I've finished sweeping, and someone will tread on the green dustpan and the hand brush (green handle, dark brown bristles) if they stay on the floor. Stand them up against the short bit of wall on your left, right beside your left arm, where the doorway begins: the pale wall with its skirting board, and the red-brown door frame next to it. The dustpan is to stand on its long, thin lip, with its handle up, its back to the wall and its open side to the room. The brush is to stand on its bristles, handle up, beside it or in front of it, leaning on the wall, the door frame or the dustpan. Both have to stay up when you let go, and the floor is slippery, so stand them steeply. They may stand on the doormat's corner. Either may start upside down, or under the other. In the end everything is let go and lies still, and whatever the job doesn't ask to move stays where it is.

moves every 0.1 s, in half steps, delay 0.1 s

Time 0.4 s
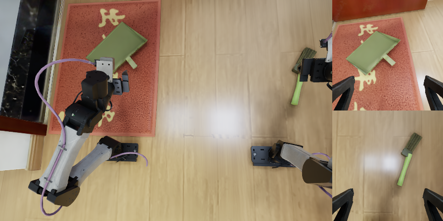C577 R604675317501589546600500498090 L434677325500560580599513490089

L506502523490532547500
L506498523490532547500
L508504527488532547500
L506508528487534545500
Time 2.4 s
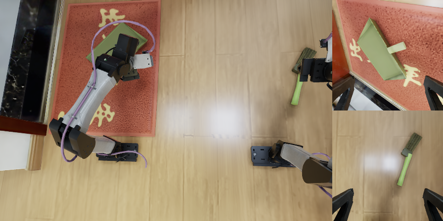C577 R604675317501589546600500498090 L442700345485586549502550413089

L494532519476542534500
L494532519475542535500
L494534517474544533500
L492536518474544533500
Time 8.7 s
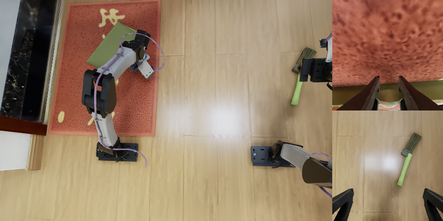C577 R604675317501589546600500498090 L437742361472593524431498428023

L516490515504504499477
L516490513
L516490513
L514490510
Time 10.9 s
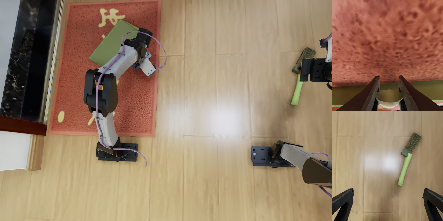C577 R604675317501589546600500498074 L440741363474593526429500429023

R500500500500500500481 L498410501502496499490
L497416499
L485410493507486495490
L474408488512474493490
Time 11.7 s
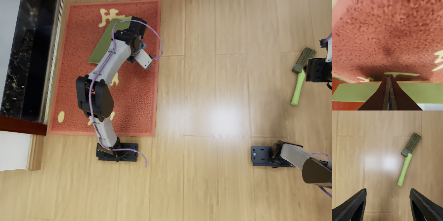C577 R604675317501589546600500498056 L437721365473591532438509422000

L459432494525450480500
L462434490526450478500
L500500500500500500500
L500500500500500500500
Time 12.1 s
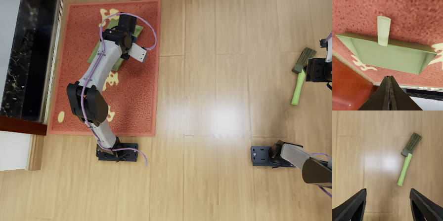C577 R604675317501589546600500498056 L430711366472588539458525413000

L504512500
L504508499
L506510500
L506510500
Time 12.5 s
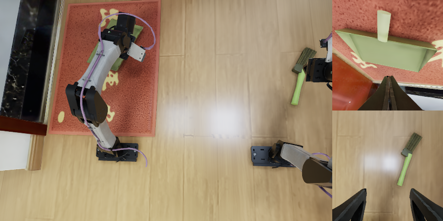C577 R604675317501589546600500498056 L430711366471587538456523413000

L519532510482508498540
L530556523468514501540
L539578530454520502540
L542596516441524503518
L529600498448522502510
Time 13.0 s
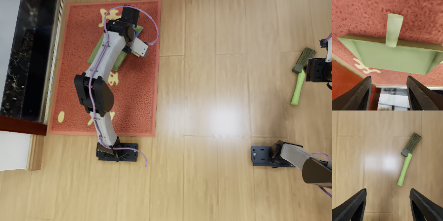C577 R604675317501589546600500498056 L434719376470591530451512414054

L516592481456518501500
L504582471464514501500
L503566480473510497500
L502556489479508495500
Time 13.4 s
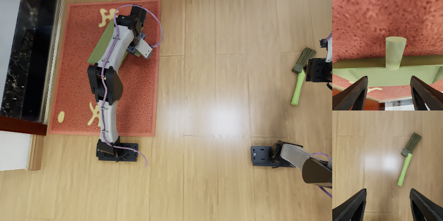C577 R604675317501589546600500498056 L435730377470594518445498416055

L505544490483506495500
L501540491487504494500
L498538488488502496500
L496538489490502495500
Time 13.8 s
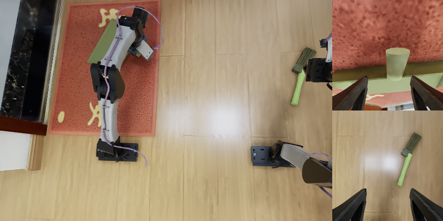C577 R604675317501589546600500498056 L436733377470594516443496418055

L493544488488502496500
L494546485488502496500
L494548485488500496500
L494550483488500496500
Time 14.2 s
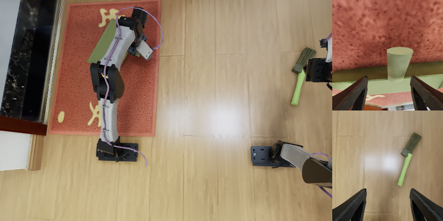C577 R604675317501589546600500498056 L435735378470594517443497418055

L496546484488500496500
L497542482486500497500
L500536483488500496500
L499534481488500496500
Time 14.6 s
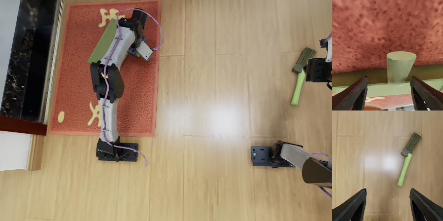C577 R604675317501589546600500498056 L435737378470594517443497418055

L499530481488500496500
L499530481488502496500
L497528482488502496500
L499522485490500497500
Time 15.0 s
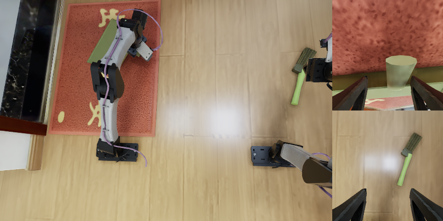C577 R604675317501589546600500498056 L434739377471594516443496418055

L499512492493500498500
L500502496
L501496497
L500492500
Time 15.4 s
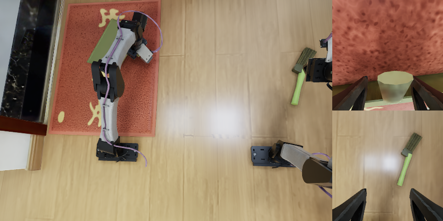C577 R604675317501589546600500498056 L434742376472595511443493418055

L501490502
L501490504
L502492506
L501494504
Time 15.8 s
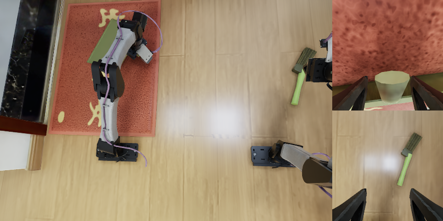C577 R604675317501589546600500498056 L434741375472595511443493418055

L501496502
hold
hold
L500500500500500500460
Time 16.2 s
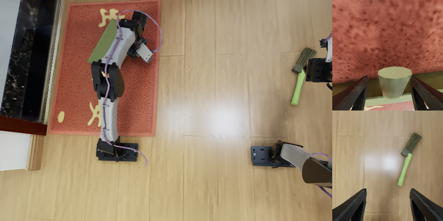C577 R604675317501589546600500498056 L434741376472595512443493418055

L500500500500500500460
L500500500500500500463
L501500502502500499476
L501500502502500499476
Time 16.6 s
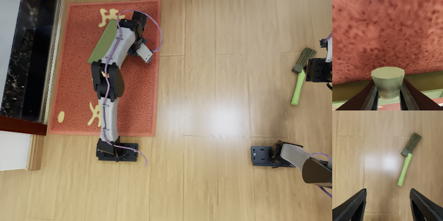C577 R604675317501589546600500498056 L434741376472595512443493418024

L501500502502500499476
L501494502
L501488502
L500478500
L500466500
L499454496
L500444494
L495438491
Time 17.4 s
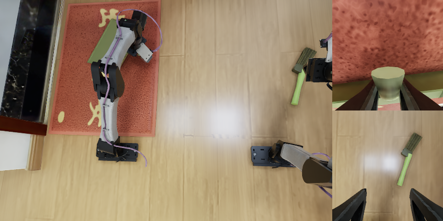C577 R604675317501589546600500498056 L435739375473596510443492418024

L494430489
L496434495507500502490
L496436501509500501490
L498442505511500500490
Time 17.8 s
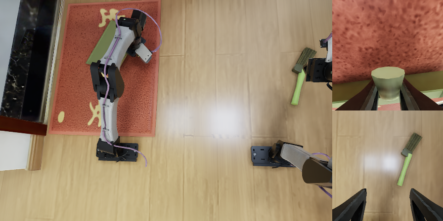C577 R604675317501589546600500498056 L434737373472596508443490419024

L498448507511500500490
L498452505509500501490
L498452505509500501490
L498456507509500501490
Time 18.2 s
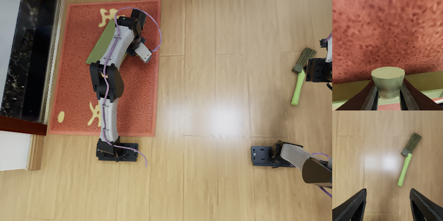C577 R604675317501589546600500498056 L434735373472596508443491419024

L498468505507500502490
L497486503
L496502500
L497508499
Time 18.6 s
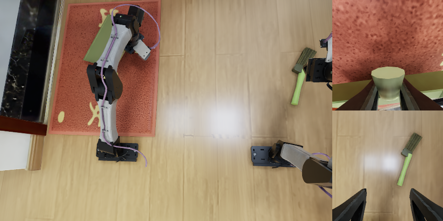C577 R604675317501589546600500498056 L434729374473595512443494418024

L498510501
L498510501
L498510501
L500510500
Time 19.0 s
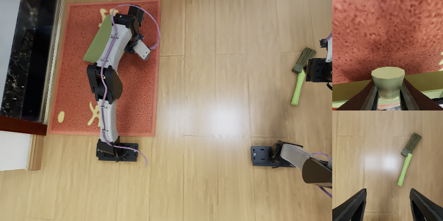C577 R604675317501589546600500498056 L434729374472595512443494418024

L501510502
L500510500
L500510500
L500510500
L489488498508486497490
L477466496515472494490
L465444492521458494490
L456418491529450491490
L454400491535446491490
L455400487537446491490
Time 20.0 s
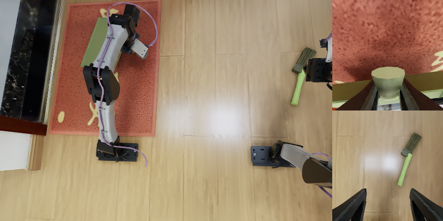C577 R604675317501589546600500498056 L429725373472595514457500410024

L458410484534446489490
L458418479532446488490
L456422480532444488490
L455424476534444487490
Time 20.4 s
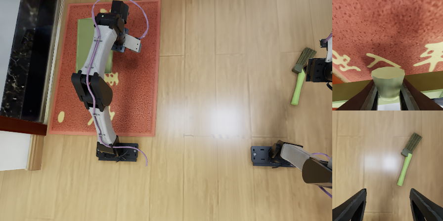C577 R604675317501589546600500498056 L423713370471594520480515403024

L455424472534444487490
L455424472534444487490
L454426474536444487490
L453430471536446487490
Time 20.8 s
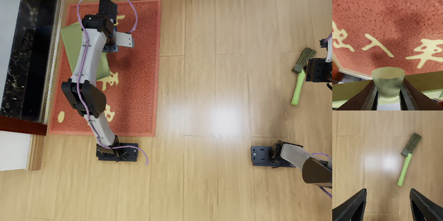C577 R604675317501589546600500498056 L416702366470592526509530405024

L451436465534446487490
L450434467536446487490
L450436467538444486490
L450438467538444486490
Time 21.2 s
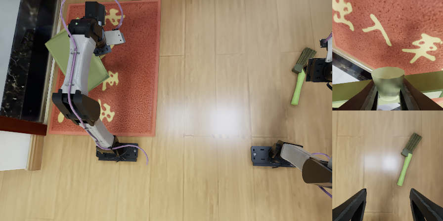C577 R604675317501589546600500498056 L408694360467590529534540415024

L450442463536444487490
L450444463536446489490
R510518511500504500500 L449448459536446489490
R519538523498508501500 L448450457536446489490
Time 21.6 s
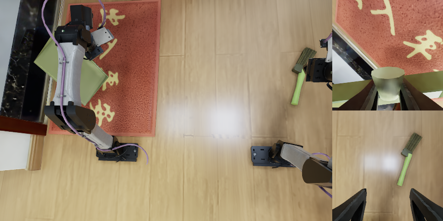C577 R604675317501589546600500498056 L400687353464588532556548432024

R529556532498510501500 L446450458538446488490
R535564538498514501500 L446452458538446488490
R538562539502516499500 L447454456538446488490
R538560539504516499500 L449456455538446488490
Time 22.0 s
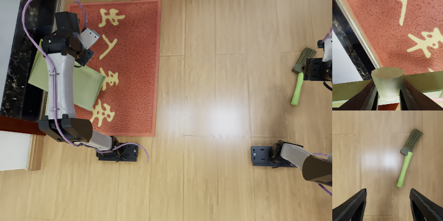C577 R608685321502591542600501494056 L392681345460585534573552456024

R538560535504516499500 L451460454539446490490
R542560532504516499500 L450462452539446490490
R540564528504516499500 L452466450539446490490
R539564526504516499500 L450466450540446492490
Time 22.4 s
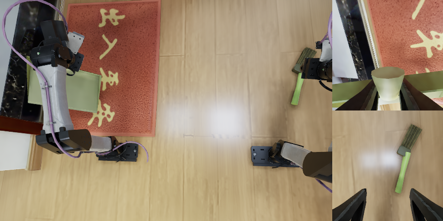C577 R612696324504591541599501488056 L385677336455583534583552483024

R538566522504516499500 L451468448540446492490
R537566520506516498500 L453468447540448494490
R537566514506516498500 L455470446540448494490
R536566512503516497500 L455472446540448494490
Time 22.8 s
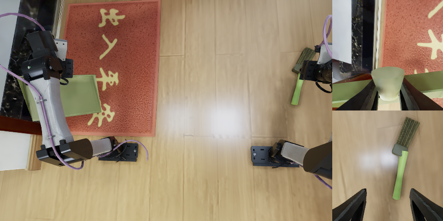C577 R616706325506592539598501482056 L378674327450580533586550508024

R537566508503516497500 L456474446541446495490
R536568506503518497500 L456478444539446496490
R533568498504518499500 L460480442539448496490
R533568496504518499500 L459480441540448498490
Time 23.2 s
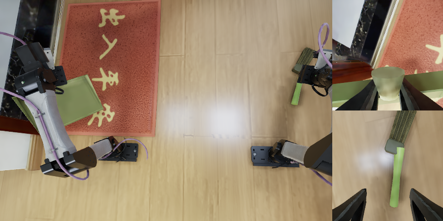C577 R620718324509592538597501475056 L372672317445578530582544536024

R527554498506514498500 L463482439540448500490
R522540501505512496500 L465484440540448500490
R517518505505508496500 L465486440539446501490
R513506506506506498500 L465486440539446502490
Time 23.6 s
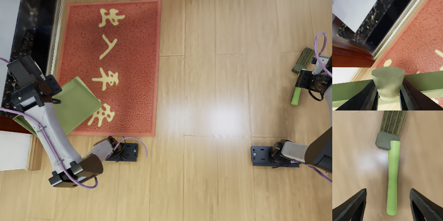C577 R623726323511592537595500470056 L367671305439575525570536562024

R510504505504506499500 L467488440539446502490
R508506499 L470490436540448504490
R506508498 L474490435541448506490
R505508496 L477490438539450507490
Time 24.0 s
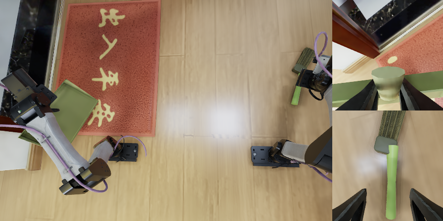C577 R624726324513591539595500469056 L363671292433573517548524584024

R503506497 L482490462531464508490
R503504497 L483490470529466509490
L484494474527470509490
L484494470527468509490
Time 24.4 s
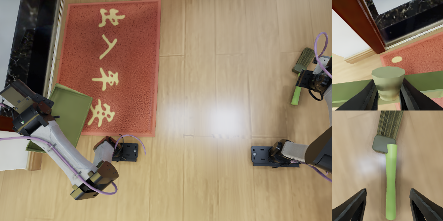C577 R624727324513591539595500468056 L362672285431571513534517593024

L487490475525474510490
L487488481523478511490
L486490486521480509490
L487492488518482508490
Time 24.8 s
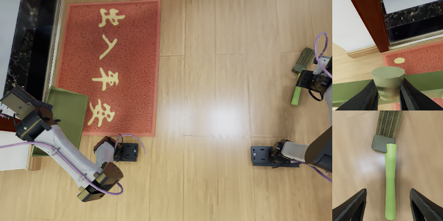C577 R625727324513591539594500467056 L362672280429570509523510597024

L489492487518482508490
L488492485519482510490
L490492485519482510490
L488490492516486509490
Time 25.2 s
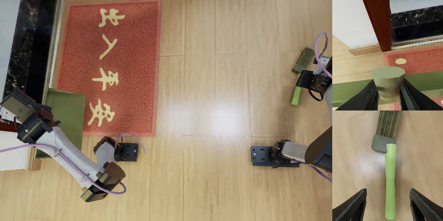C577 R625727324513591539594500467056 L361672277428569506515506599024

L489490498514490510490
L488490502512494508490
L489490504510494509490
L489490504510496509490
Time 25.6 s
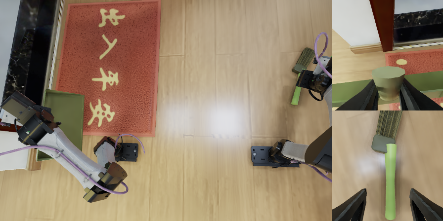C577 R625727324513591539594500467056 L361672276428569506512505599024

L489490506510496509490
L491490505509496507490
L492492503507498506490
L494494502
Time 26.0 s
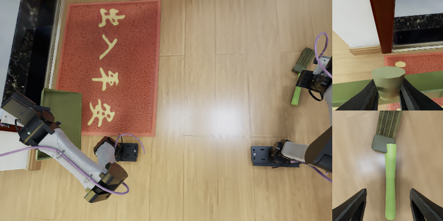C577 R625727324513591539594500467056 L360671276425566507511501599024

hold
hold
hold
hold
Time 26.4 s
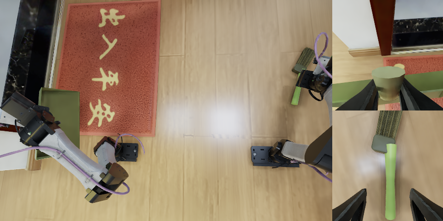C577 R625727324513591539594500467056 L360671276425565507510500599024

hold
L475516495499502498490
L448528487500506496490
L429540488500510494490
L441528507502518495490
L440522511505526502490
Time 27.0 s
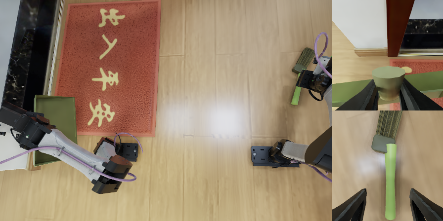C577 R625727324513591539594500467056 L353675270426567502503501600024

L438520500505528507490
L432520483505526509490
L442506494503526509490
L444502493503528514490
